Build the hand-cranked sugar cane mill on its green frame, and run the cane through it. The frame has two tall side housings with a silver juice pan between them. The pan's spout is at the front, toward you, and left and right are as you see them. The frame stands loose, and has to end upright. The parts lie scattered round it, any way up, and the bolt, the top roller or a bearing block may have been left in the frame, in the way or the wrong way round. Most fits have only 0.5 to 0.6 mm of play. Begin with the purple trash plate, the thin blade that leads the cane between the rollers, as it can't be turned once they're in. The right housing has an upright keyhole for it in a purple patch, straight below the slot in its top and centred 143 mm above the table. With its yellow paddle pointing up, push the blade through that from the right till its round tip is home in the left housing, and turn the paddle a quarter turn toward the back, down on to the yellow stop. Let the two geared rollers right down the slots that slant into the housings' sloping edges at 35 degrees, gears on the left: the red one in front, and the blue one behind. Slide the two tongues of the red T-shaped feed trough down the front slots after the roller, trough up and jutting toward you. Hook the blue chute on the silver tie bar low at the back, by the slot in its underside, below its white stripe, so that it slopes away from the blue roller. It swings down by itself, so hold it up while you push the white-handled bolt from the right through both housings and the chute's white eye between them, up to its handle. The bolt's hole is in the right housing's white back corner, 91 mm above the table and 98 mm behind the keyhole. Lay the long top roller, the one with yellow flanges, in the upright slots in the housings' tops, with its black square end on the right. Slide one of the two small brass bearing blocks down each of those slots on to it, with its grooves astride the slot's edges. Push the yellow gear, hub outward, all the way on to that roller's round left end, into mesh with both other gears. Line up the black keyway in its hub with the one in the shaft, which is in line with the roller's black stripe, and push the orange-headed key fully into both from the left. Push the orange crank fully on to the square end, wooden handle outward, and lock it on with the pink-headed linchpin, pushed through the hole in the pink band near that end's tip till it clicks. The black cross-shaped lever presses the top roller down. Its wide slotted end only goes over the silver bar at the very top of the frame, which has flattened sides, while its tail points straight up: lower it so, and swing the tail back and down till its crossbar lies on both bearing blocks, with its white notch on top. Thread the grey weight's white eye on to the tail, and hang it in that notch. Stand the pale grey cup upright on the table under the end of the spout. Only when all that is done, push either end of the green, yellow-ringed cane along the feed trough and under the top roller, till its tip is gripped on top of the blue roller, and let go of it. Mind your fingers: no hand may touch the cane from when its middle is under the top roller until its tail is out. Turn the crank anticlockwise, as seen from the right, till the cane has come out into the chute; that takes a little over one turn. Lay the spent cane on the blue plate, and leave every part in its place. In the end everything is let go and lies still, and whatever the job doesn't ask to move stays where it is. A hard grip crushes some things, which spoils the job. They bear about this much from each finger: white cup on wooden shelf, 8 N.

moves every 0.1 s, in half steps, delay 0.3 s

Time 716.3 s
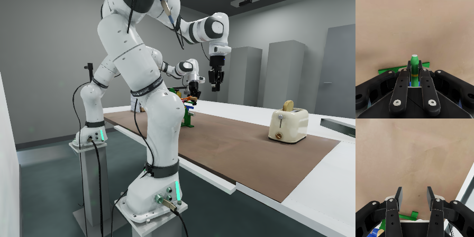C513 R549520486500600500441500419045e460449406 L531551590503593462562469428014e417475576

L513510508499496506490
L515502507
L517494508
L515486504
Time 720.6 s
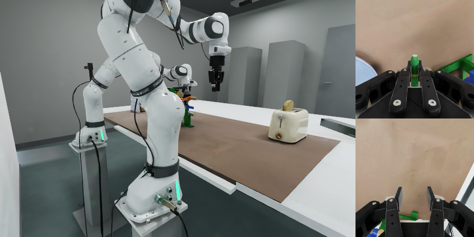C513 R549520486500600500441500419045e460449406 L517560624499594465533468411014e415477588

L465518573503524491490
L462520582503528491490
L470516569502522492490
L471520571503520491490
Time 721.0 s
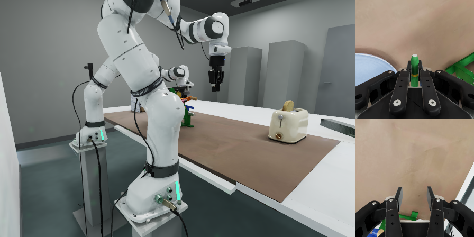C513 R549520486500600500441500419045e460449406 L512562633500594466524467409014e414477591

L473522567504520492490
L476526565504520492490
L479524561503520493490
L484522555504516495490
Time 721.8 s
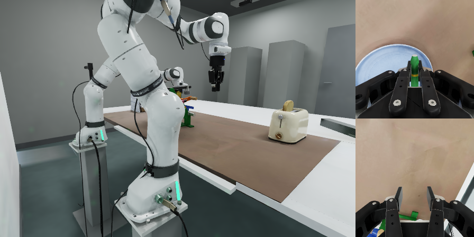C513 R549520486500600500441500419045e460449406 L501565650500595469503469405014e410477597

L506532523
L506530523503506498490
L504530524502506496490
L506524523
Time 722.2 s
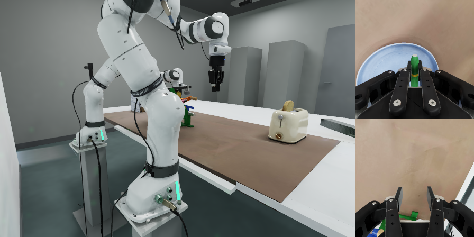C513 R549520486500600500441500419045e460449406 L500569652500595469500469405014e411478598

L504520519
L505514518
L507512517
L506512515
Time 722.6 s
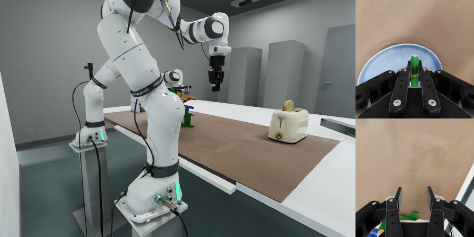C513 R549520486500600500441500419045e460449406 L500571653500595469499469405014e411479598

L507512514
L507512514
L508508512
L508502509
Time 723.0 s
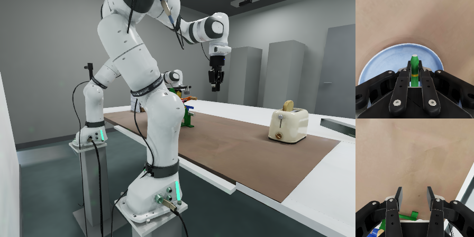C513 R549520486500600500441500419045e460449406 L500571653500595469498469405014e411479598

L508498504
L507496500
L505496497
L501496494
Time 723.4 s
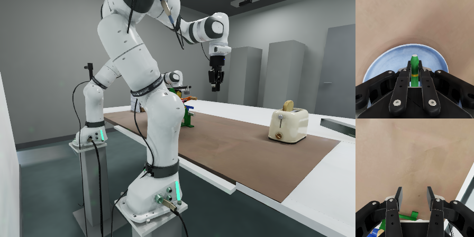C513 R549520486500600500441500419045e460449406 L500573655500595470497470405014e412481599

L500498493
L497498492
L498498494
L498498494
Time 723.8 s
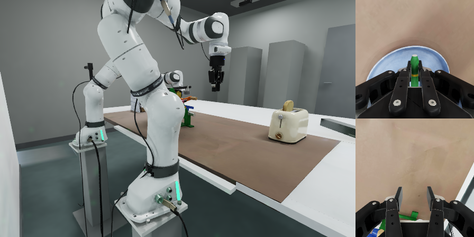C513 R549520486500600500441500419045e460449406 L501573656500596471497471404014e412481599

hold
hold
hold
hold
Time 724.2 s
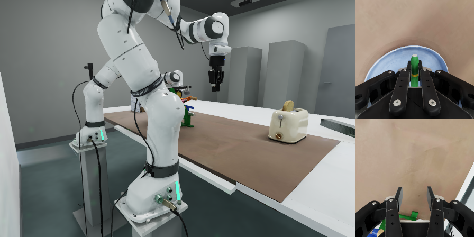C513 R549520486500600500441500419045e460449406 L501573656500595470497470405014e412481599

L499510498
L499522498
L499530498
L499536498501500502490
L502536499
L504528502
L507524503
L507522503
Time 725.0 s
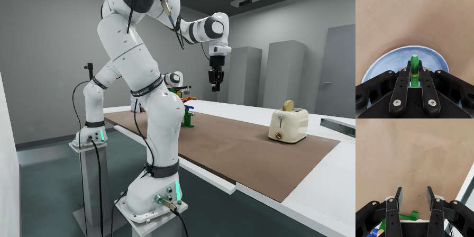C513 R549520486500600500441500419045e460449406 L500575655500595469498469405014e413482600

L507524503
L506526501
L507522500
L507518500
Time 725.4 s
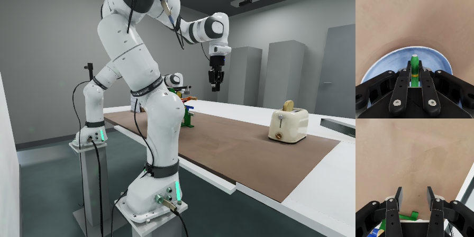C513 R549520486500600500441500419045e460449406 L500578655499595468498468405014e413483600

L506512498
L506510498
L506508498
L506508498
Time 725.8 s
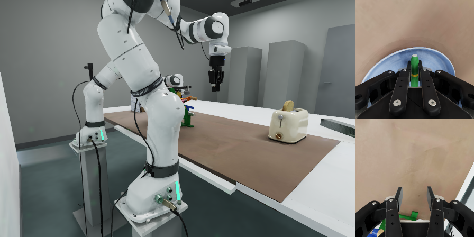C513 R549520486500600500441500419045e460449406 L500580655499595468498468405014e414484600

L503506498
L501504497
hold
hold
